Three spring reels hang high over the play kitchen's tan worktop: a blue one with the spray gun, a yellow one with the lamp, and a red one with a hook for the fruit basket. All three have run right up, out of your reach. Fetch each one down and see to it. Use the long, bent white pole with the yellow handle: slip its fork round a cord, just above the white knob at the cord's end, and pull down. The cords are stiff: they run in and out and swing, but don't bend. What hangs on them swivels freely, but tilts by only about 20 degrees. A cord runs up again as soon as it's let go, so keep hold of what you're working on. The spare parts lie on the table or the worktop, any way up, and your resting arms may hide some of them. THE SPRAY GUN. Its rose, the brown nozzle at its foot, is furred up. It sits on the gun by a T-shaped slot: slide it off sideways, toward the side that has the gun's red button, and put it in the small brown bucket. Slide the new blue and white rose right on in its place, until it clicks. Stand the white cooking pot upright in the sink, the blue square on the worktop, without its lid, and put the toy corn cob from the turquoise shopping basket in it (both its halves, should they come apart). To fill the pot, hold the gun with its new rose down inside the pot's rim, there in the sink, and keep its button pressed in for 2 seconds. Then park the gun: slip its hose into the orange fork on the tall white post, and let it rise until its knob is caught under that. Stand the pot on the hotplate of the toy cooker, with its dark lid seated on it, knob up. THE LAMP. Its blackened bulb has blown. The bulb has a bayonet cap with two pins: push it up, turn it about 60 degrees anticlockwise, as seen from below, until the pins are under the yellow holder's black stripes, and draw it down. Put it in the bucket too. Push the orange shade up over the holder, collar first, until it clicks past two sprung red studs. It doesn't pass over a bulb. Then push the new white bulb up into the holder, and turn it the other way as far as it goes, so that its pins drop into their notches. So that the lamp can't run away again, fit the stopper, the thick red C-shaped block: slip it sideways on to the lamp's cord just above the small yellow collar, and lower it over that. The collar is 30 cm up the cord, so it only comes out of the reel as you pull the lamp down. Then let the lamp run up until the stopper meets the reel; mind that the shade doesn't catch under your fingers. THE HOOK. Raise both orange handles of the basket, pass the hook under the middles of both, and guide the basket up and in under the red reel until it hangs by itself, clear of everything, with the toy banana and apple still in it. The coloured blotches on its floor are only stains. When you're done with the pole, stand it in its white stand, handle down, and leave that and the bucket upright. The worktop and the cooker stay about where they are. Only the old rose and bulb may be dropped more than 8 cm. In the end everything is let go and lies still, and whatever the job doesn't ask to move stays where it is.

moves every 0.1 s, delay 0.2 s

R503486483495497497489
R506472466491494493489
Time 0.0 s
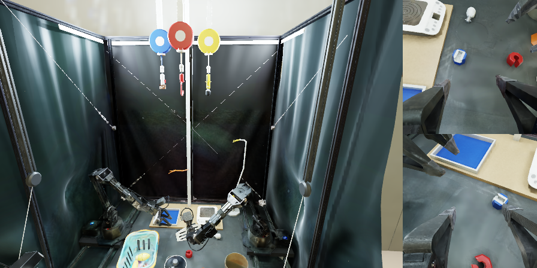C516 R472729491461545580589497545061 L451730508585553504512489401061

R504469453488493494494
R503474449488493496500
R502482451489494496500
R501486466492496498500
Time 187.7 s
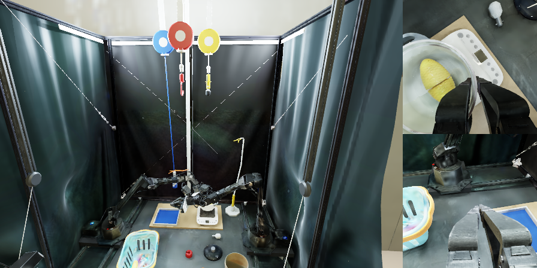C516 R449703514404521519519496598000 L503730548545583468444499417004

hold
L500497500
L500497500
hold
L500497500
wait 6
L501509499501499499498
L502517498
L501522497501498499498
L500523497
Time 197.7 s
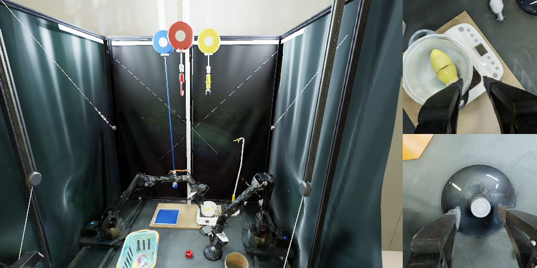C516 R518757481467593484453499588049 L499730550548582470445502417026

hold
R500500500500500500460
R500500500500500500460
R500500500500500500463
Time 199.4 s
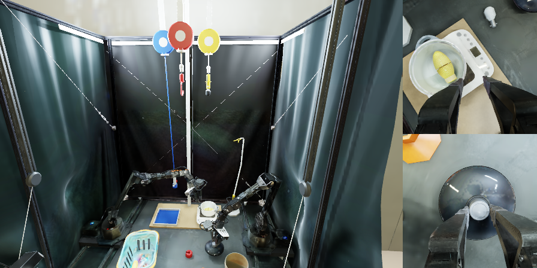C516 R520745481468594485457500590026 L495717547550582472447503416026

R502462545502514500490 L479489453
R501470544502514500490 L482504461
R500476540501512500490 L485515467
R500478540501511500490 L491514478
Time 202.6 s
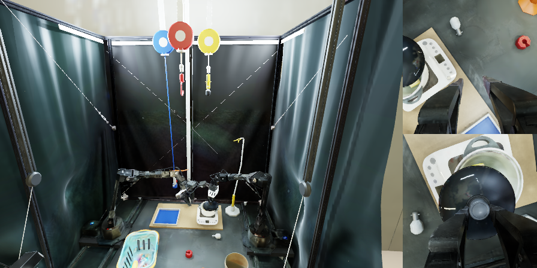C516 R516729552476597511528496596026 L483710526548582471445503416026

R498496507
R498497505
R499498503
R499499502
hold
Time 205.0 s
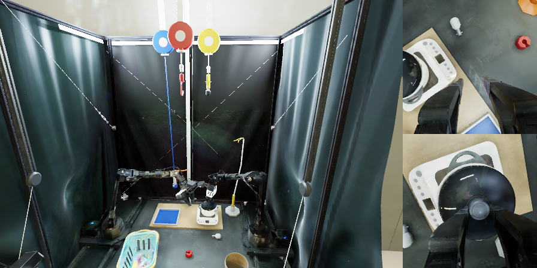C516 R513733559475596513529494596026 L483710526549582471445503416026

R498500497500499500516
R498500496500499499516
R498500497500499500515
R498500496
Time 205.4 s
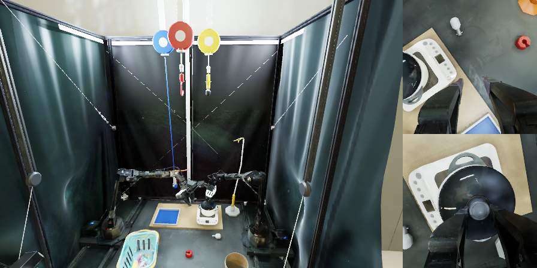C516 R512733560476596513529494596032 L483710526549582471445503416026

R499500497
R499501497
hold
hold
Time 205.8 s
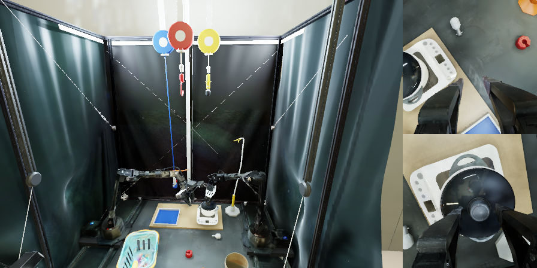C516 R511733559476596513528494596041 L483710526549582471445503416026

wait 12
R501500501500508500500
R502501501500516500500
R503502501500520500500
R503501501501520500500
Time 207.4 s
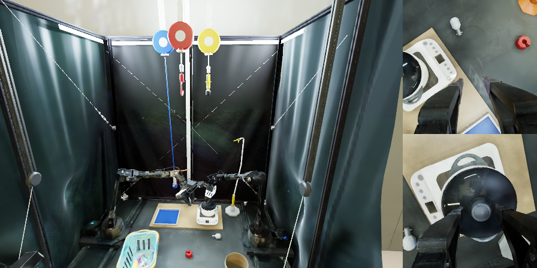C516 R512733559476596514534495594041 L483710526549582471445503416026

R504501501501521500500
R503501501502521500500
R502500501502517499500
R501500499502514499500
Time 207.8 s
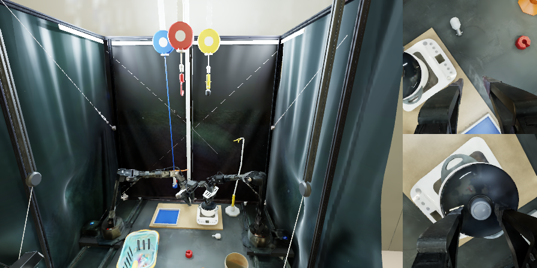C516 R513734559481596519559496580041 L483710526549582471445503416026

R498499499501508500500
R498500498
R498499498
R497499498
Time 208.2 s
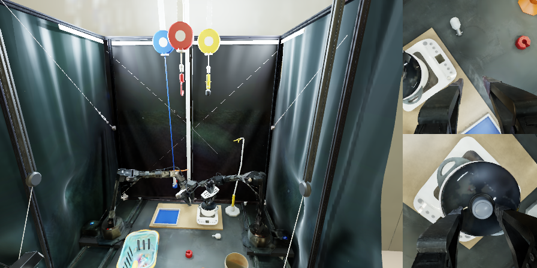C516 R512735558484596522571496570041 L483710526549582471445503416026

R497499498
R497499498
R498500500
R497499500
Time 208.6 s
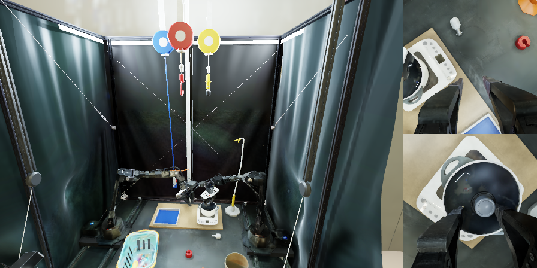C516 R512735557484596522572496569041 L483710526549582471445503416026

R498499500
R498499500
R500499502
R502499505
R504499506
R503499506
R503499506
R503499505
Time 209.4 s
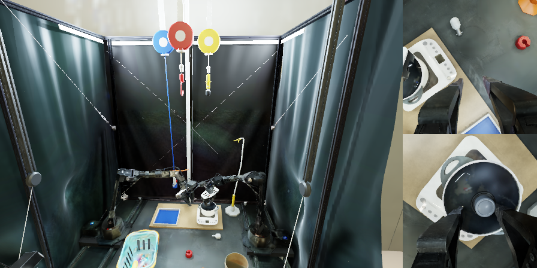C516 R512735557484596523571495570042 L483710526549582471445503416026

R503499505
R503500504
R502499504
R502499504
R501499503
hold
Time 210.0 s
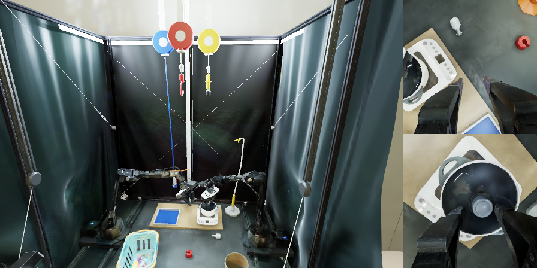C516 R512735558485596523571495570042 L483710526549582471445503416026

hold
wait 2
R501486498
R503473496
R503462495
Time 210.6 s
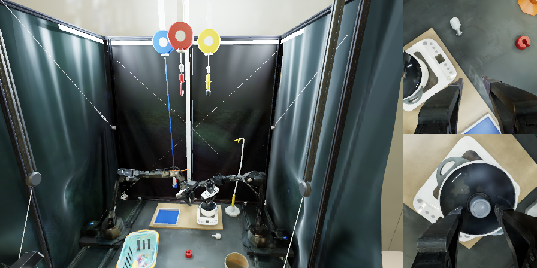C516 R513734558485596523571495570042 L483710526549582471445503416026

R503460495
R505475498507502504506
R505490502514503508506
R509502510518502511500
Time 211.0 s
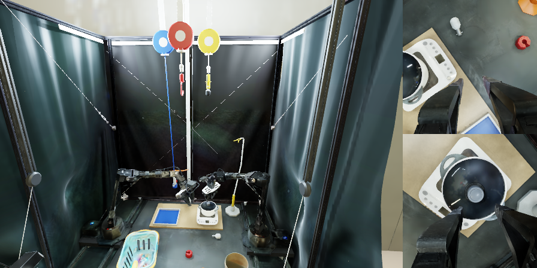C516 R514723557484596524572494569043 L483710526549582471445503416026

R512507515519499511500
R516507521519497512500
R520508524519497512500
R523508522518496512500
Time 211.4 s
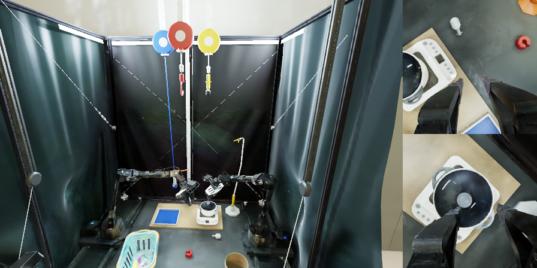C516 R517722561473586544574489567047 L483710526549582471445503416026

R524509518518494511500
R525510512517491510500
R527511507517490510500
R528513499516490511500
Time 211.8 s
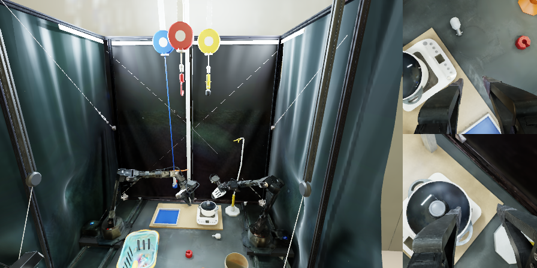C516 R525723569459568560571483568047 L483710526549582471445503416026

R528513491515489511500
R528515480514486510500
R527516473513486510500
R526514467510488512500
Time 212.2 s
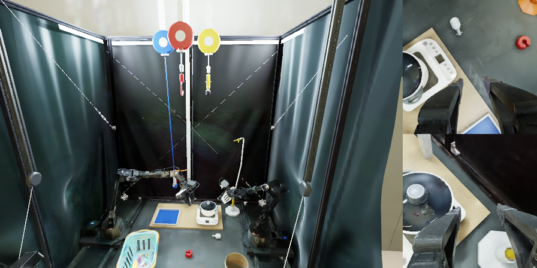C516 R535725569444548567565475572047 L483710526549582471445503416026

R524512464507489514500
R526510472503494518500
R529505481500498521500
R532506495496503520500
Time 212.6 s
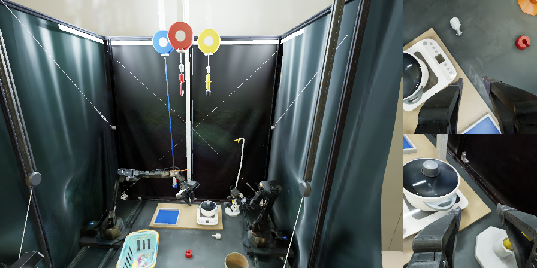C516 R544728560429528564558471576047 L483710526549582471445503416026

R533508506494506517500
R529510510493506514500
R517507507495504510500
R514509506496503507500
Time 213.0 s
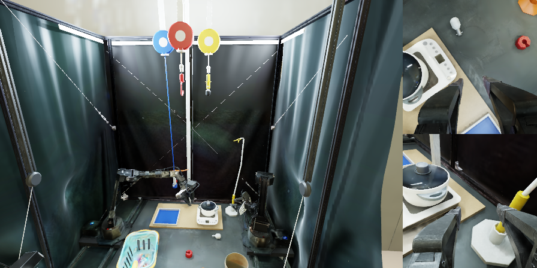C516 R556729560427513568566483574047 L483710526549582471445503416026

R512511504495502505500
R515512506495503505500
R512511504496503505500
R508509502496502505500
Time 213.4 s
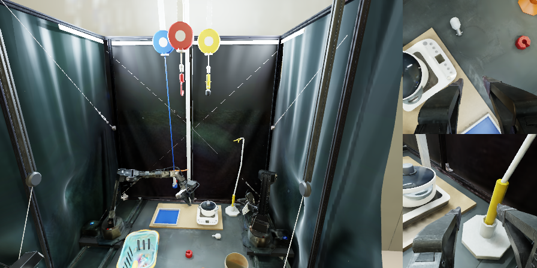C516 R562731563430510571570490571047 L483710526549582471445503416026

R505508501496501504500
R504507500496501503500
R504507500496501503500
R505507500496501503500
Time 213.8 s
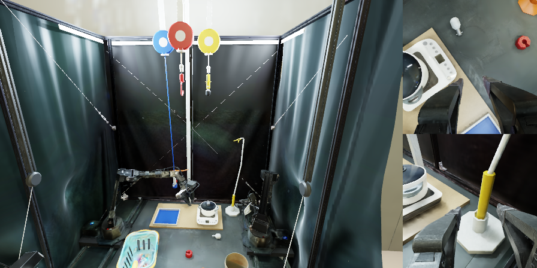C516 R566733566431509572572492569047 L483710526549582471445503416026

R504507500496501504500
R502505499497501504500
R499504497497500503500
R498503496497500502500
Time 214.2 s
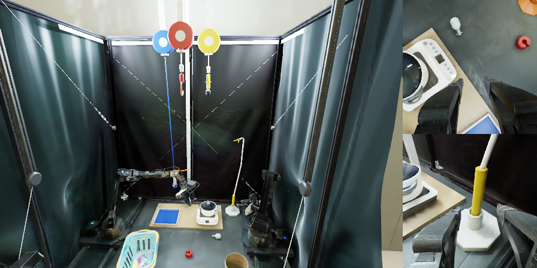C516 R569735567432509573573494568047 L483710526549582471445503416026

R497503495497499502500
R497503496497500502500
R497503496497500502500
R498503497498500502500
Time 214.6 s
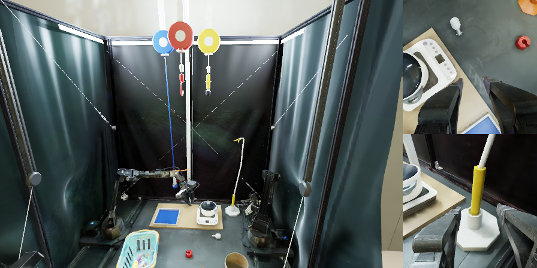C516 R569735567432509573573494568047 L483710526549582471445503416026

R497502497
R498501497
R498500498
R499499498
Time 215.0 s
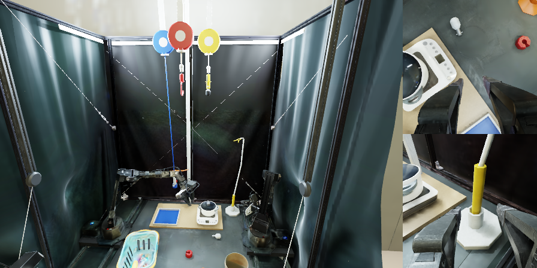C516 R569736567432509573573497568047 L483710526549582471445503416026

hold
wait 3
R492500509499500500500
R485499516498501500500
R482498517
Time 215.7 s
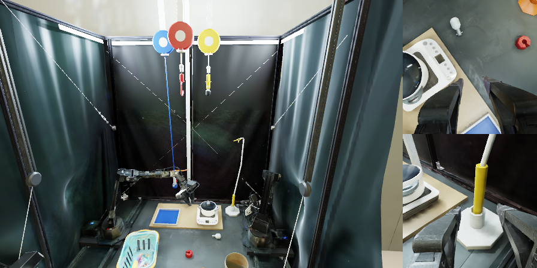C516 R568736566433509573574498568047 L483710526549582471445503416026

R485499517
R490499517
R490499514
R492499513
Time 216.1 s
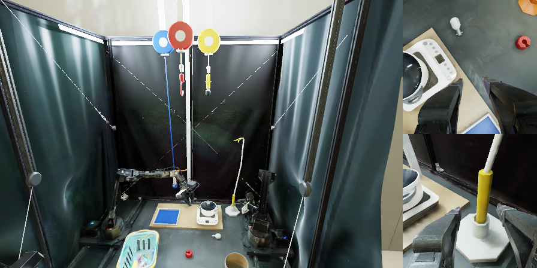C516 R563736571433510573574499568047 L483710526549582471445503416026

R493500511
R495500509
R495500508
R494500509
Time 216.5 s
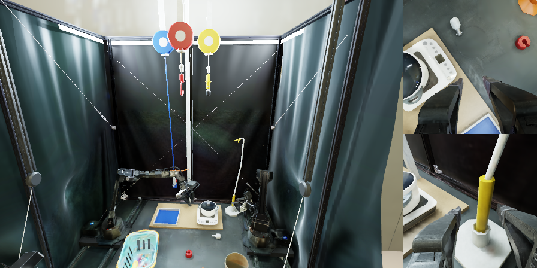C516 R560736574433510573574499568047 L483710526549582471445503416026

R493500510
R495500508
R497500506
R499500505
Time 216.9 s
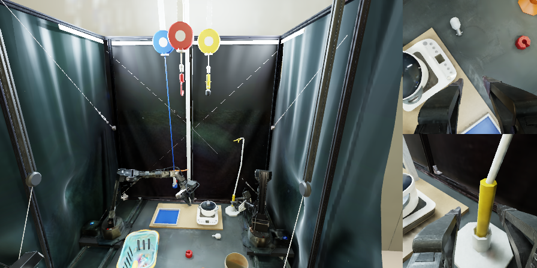C516 R559736576433510573574499568047 L483710526549582471445503416026

R499499504500500500460
R499499504500499500460
R499499504500499500466
R498499502501499499482
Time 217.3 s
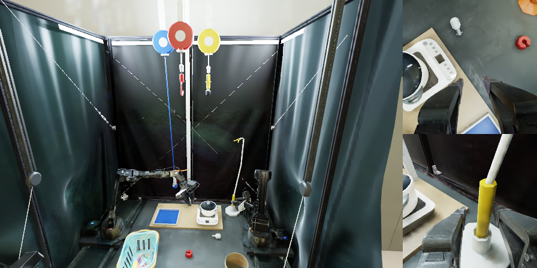C516 R559737576433510574574499567026 L483710526549582471445503416026

R498499500501499500482
R498499500501499500482
R498499500
R498499500
